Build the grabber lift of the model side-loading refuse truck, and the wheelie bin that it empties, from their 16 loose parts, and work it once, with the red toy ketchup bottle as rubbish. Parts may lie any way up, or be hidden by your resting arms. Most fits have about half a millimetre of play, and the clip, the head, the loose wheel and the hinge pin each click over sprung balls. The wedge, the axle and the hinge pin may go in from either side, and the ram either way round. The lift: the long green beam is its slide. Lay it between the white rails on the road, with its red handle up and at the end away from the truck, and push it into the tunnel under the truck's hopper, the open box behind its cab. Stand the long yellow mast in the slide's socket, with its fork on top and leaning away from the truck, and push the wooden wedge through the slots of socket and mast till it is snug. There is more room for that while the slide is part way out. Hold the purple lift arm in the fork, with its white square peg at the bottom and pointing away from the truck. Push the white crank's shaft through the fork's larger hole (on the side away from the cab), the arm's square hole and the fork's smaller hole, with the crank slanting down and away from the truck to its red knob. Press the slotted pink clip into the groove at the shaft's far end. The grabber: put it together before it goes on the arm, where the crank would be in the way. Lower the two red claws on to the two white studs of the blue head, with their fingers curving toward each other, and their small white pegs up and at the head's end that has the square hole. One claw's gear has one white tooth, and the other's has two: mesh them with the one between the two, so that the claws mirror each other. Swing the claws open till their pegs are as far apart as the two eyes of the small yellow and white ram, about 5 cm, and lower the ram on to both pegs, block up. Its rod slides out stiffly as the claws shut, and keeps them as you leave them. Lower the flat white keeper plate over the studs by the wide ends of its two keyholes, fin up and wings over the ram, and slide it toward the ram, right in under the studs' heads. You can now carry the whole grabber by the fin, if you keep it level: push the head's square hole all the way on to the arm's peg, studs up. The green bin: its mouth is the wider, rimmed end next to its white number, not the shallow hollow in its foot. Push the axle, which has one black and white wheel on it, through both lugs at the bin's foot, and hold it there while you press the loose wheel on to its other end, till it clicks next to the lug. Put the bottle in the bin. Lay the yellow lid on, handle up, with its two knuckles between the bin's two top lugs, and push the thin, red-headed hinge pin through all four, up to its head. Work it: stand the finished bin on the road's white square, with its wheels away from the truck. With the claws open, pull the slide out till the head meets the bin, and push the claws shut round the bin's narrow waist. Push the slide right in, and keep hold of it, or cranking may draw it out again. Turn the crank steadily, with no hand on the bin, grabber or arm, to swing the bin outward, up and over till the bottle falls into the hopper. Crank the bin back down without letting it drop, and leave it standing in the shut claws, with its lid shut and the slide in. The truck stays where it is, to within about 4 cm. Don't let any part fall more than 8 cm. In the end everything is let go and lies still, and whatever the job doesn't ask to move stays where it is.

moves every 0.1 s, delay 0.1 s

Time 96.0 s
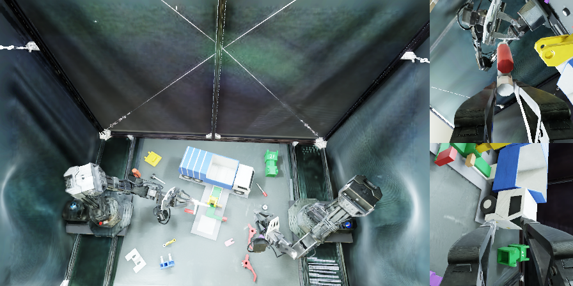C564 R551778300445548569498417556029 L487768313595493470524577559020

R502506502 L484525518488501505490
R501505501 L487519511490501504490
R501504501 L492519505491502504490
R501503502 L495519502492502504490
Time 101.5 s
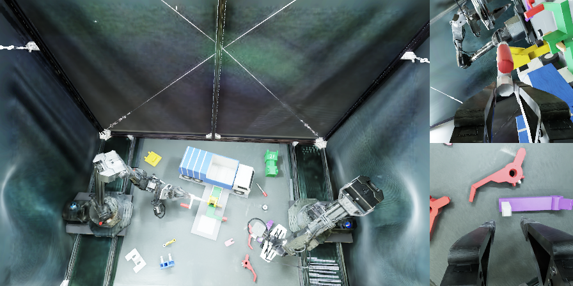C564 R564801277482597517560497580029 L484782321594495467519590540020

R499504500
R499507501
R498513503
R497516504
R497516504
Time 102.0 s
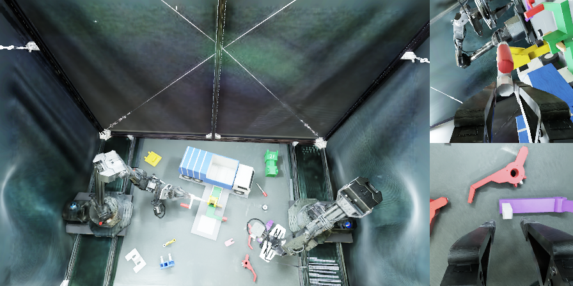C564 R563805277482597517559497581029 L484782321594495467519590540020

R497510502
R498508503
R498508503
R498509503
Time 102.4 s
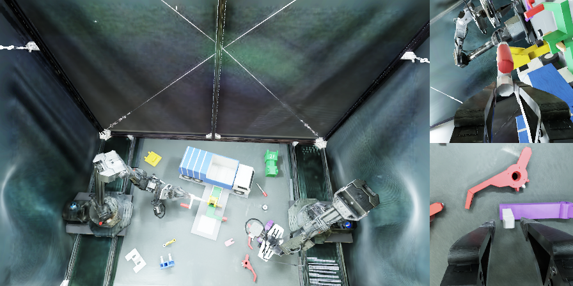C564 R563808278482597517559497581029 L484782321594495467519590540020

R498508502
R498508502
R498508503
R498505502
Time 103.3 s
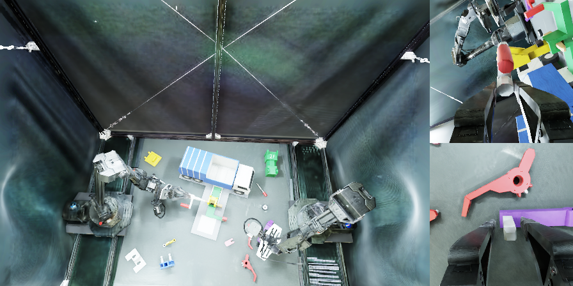C564 R562812279482597517559497580029 L484782321594495467519590540020

R500500501500501500471
R501500501500500500485
R501500501500500500490
R500500500500500500490
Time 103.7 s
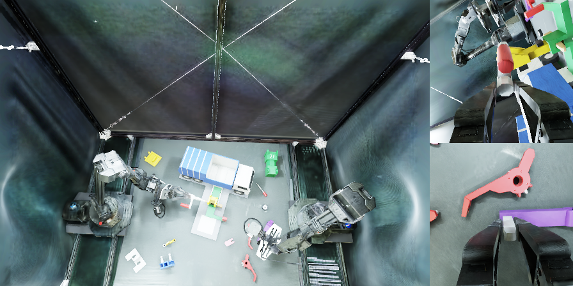C564 R562812279482597517560497580011 L484782321594495467519590540020

R500500500500500500490
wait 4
R500494500
R500489500
R500480500
R498473498
R488463498505498499490
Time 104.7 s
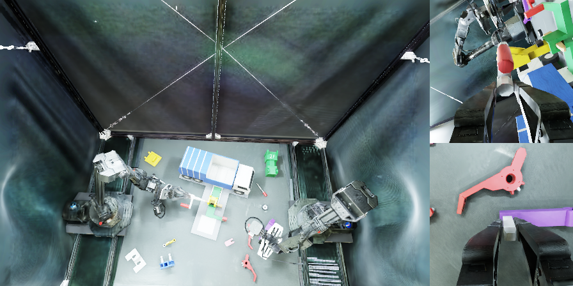C564 R563806280484597519560494580011 L484782321594495467519590540020

R479456498510497496490
R469461500515496494490
R463470501517495493490
R471480500512496496490
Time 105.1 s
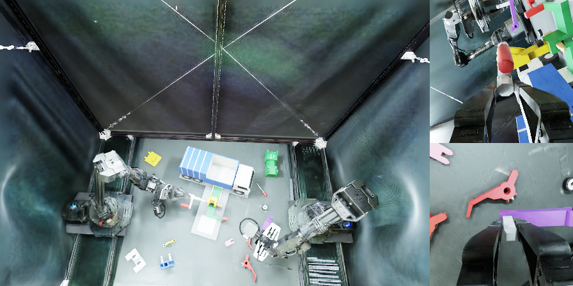C564 R555796281490594533555477580012 L484782321594495467519590540020

R468485502512496496490
R462486504515495494490
R468489503512496496490
R466490503513496496490
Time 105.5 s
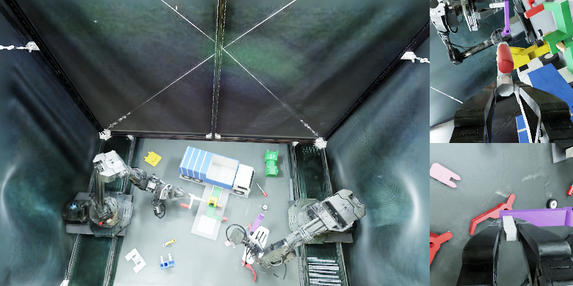C564 R546794282496588547549460578012 L484782321594495467519590540020

R461491503515496495490
R467491503512497496490
R466492504512497496490
R461493505515496495490
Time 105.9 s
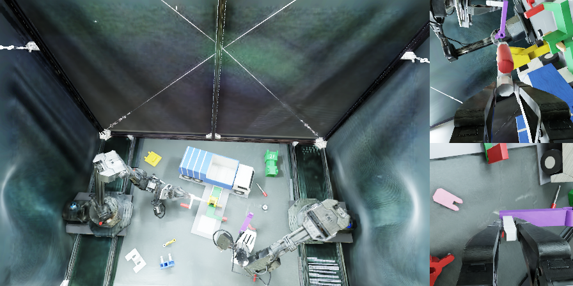C564 R535793284500579561542445572012 L484782321594495467519590540020

R468494504512497496490
R467494505512496497490
R461494505514496496490
R468494504512497497490
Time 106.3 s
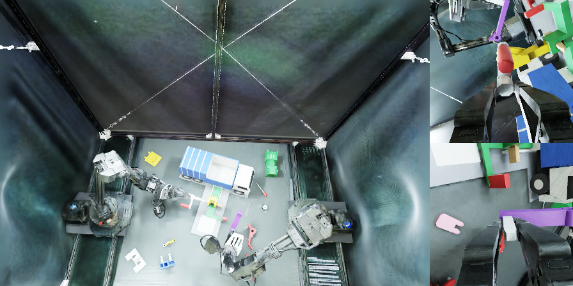C564 R524795286503568573532430564012 L484782321594495467519590540020

R467495506513497497490
R462496507515496496490
R469496505512497497490
R470497507512497497490
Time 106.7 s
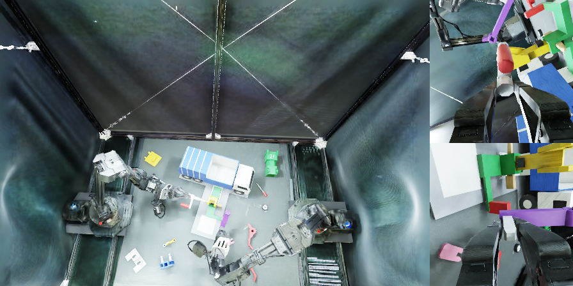C564 R514798289505554584523418552012 L484782321594495467519590540020

R469497507512497498490
R471498507512497498490
R476499507509498499490
R482499507506498500490
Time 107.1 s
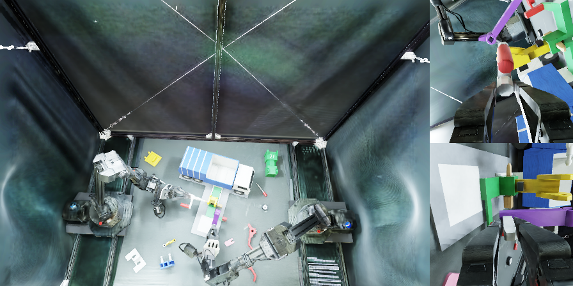C564 R506802292504542591515410541012 L484782321594495467519590540020

R485498505504498501490
R487496504503499502490
R489494503503499503490
R490494503502499503490
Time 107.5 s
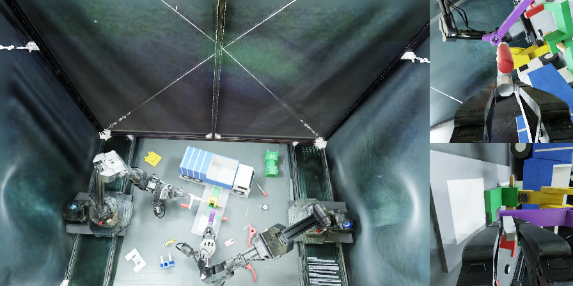C564 R503805294504537593512408537012 L484782321594495467519590540020

R490493502502499502490
R489494502
R490493502502500502490
R492491501501500503490
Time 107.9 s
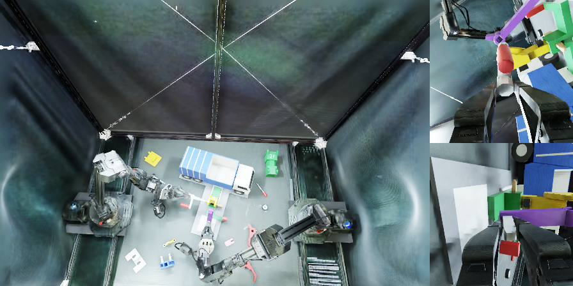C564 R502807295503535594511407534012 L484782321594495467519590540020

R493489499501500503490
R494487498500500503490
R495487498500500503490
R495487498499500504490
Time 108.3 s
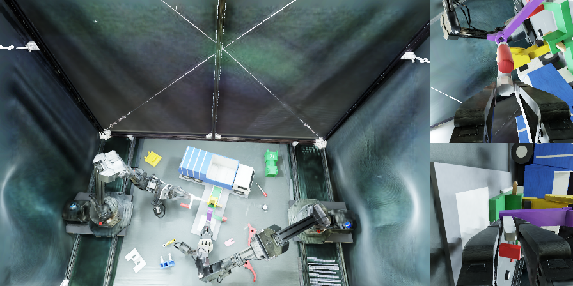C564 R501808296504534594510406533012 L484782321594495467519590540020

R495487498499500504490
R496488498499500503490
R497489498
R497490499
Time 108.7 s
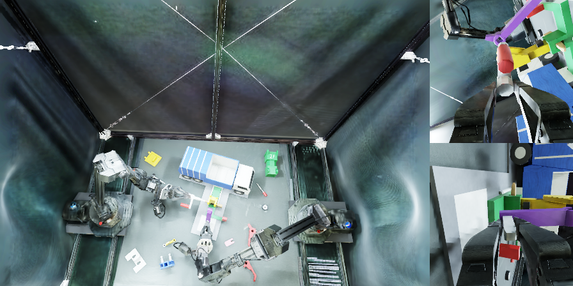C564 R501807296503534594511406533012 L484782321594495467519590540020

R498493499
R499494500
R500497499
hold
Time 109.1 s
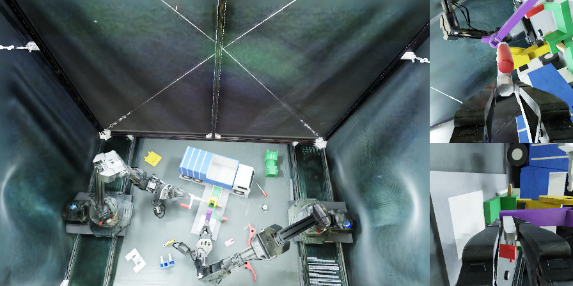C564 R500804295503534594513407534012 L484782321594495467519590540020

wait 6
R501501501501499500490
R502500501501498500490
R502499502
R502500503
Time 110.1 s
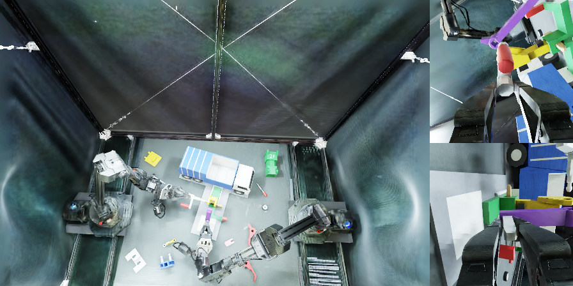C564 R500804296502534594512407534012 L484782321594495467519590540020

R502501503
R502501504
R502500504
R501500503
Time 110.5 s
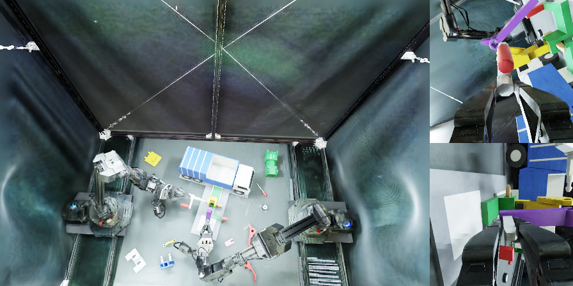C564 R501804296501534594512407534012 L484782321594495467519590540020

R501501502
R501501502
R501501502
R501501502
hold
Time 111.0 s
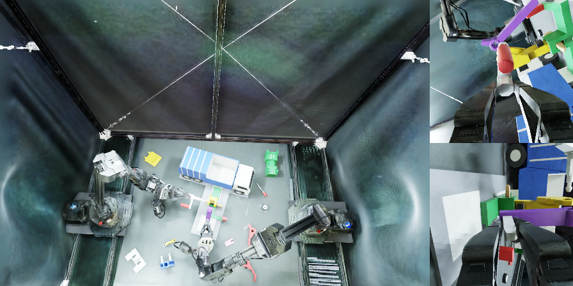C564 R501804297501534594512407533012 L484782321594495467519590540020

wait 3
R500501500
R499501499
hold
hold
R500501501
hold
R500500502
R501500503
R501500504
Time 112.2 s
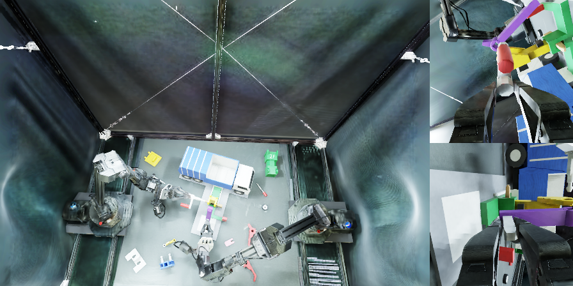C564 R501804297501534594512407533012 L484782321594495467519590540020

R502500504
R502499505
R502499506
R501499505
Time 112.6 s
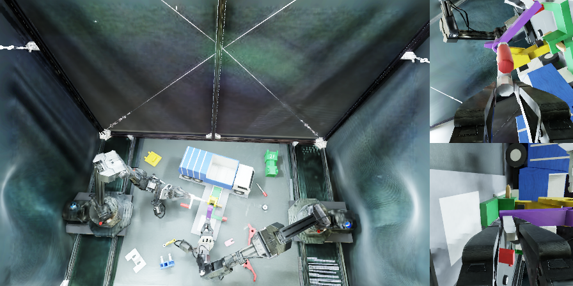C564 R501805299501534594512407533012 L484782321594495467519590540020

R501499503
R501499502
hold
hold
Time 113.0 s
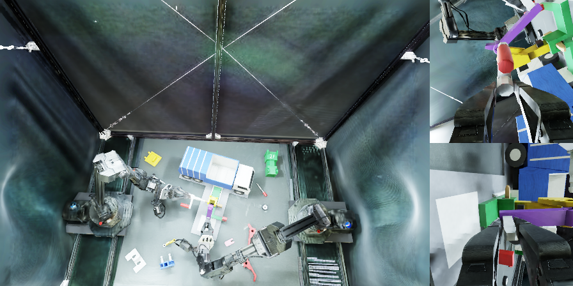C564 R501805299501534594512407533012 L484782321594495467519590540020

hold
hold
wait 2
R501500503
R502500506
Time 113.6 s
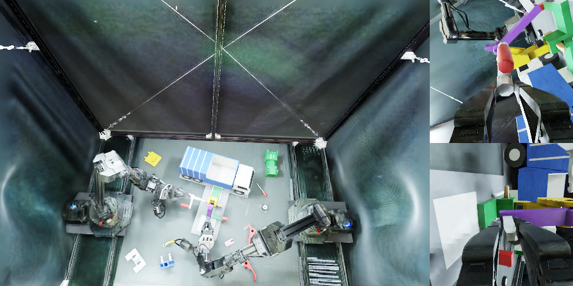C564 R502804300501534594512407533012 L484782321594495467519590540020

R502500507
R502500508
R502500508
R501500508500501500490
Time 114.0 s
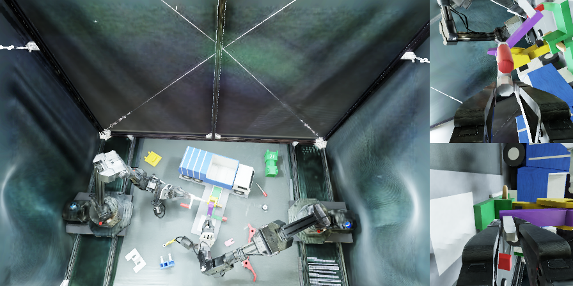C564 R502804302501534594513407533012 L484782321594495467519590540020

R501501505
R501501503
hold
hold
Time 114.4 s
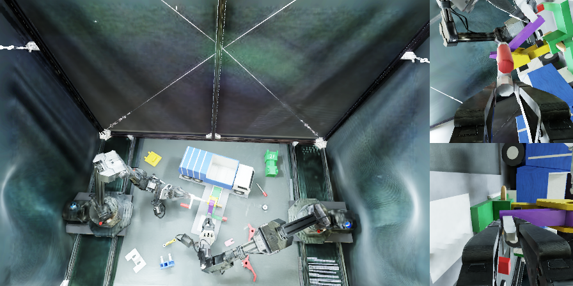C564 R503804304502534594513407533012 L484782321594495467519590540020

hold
L500500500500499501490
L501500501499498502490
hold
L501497498
L503497497
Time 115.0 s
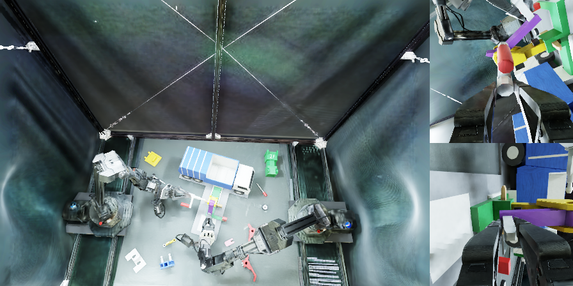C564 R503804304502534594513407533012 L484783322595496469516590539020

L506497496
L506498496
L507497498
L507497499
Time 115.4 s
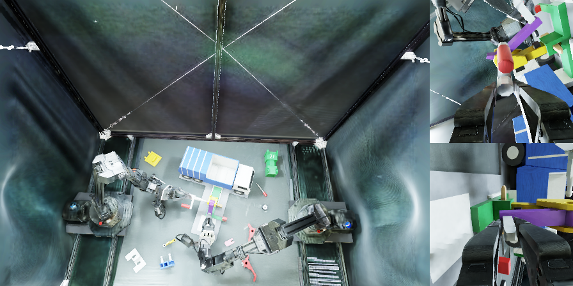C564 R503804304502534594513407533012 L485783321595497469515591539020

L507497500
L507497499
L508497500
L509497499
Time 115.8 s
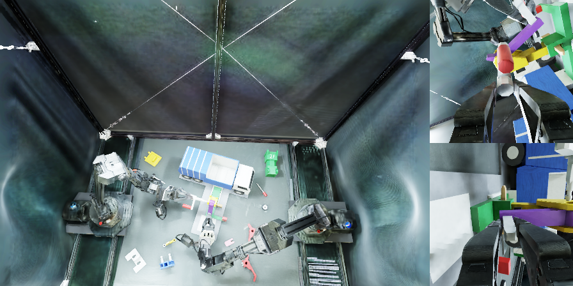C564 R503804304502534594513407533012 L486783321595497469516591539020

L509498499
L509498499
L509498499
L507499499
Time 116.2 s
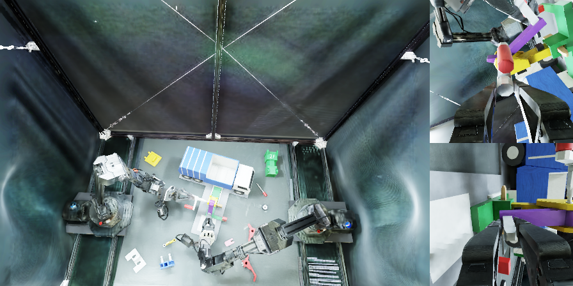C564 R503804304502534594513407533012 L488783320595497469516591539020

L505499500
L504499500
L503500500
L503499500
L503499500
L503500500
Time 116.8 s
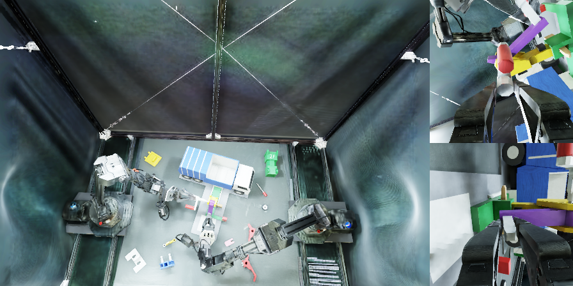C564 R503804304502534594513407533012 L489783320595496469516590539020

hold
hold
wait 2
L504500499
L507500498
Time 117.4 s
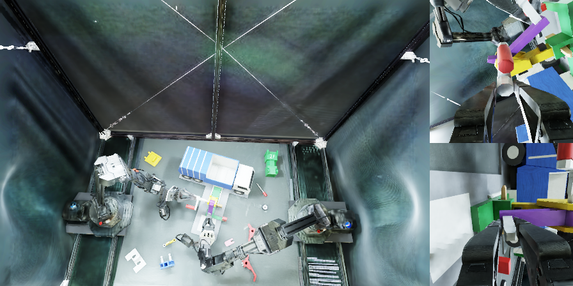C564 R503804304502534594513407533012 L490783320595496469516590539020

L510500496
L510499496
L506500498
L506499498
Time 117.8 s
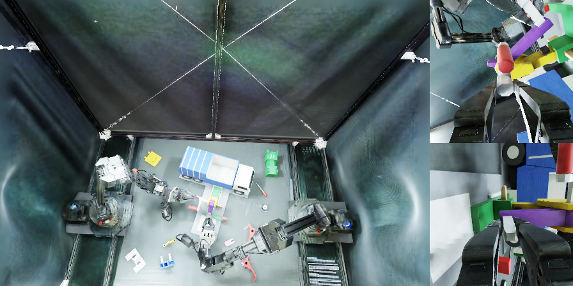C564 R503804304502534594513407533012 L493783319595496469516590539020

L507500498
L506499498501500501490
L506500498
L507499497
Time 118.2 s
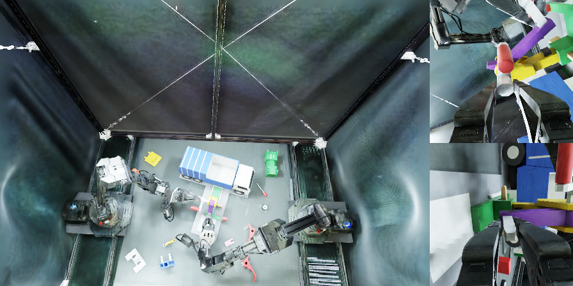C564 R503804304502534594513407533012 L495783318595497469516590540020

L506499497
L504499498
hold
hold
